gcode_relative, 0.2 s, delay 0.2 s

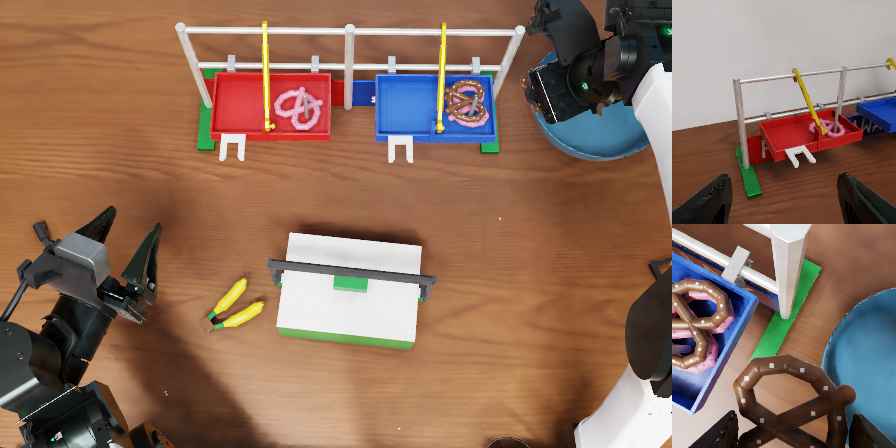R 466 -230 182, 41 18 -90, 44 -90 2, 50. L 257 257 239, 93 -36 -4, -36 -93 0, 51. Camera 28 32 901, 33 1 -94, 1 -100 -1

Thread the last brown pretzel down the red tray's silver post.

T1 G91 G1 X-0.5 Y21.9 Z10.5 A-0.7 B-1.1 C1.9 S47.5
T2 G91 G1 X0.0 Y0.0 Z0.0 A0.0 B0.0 C0.0 S51.2
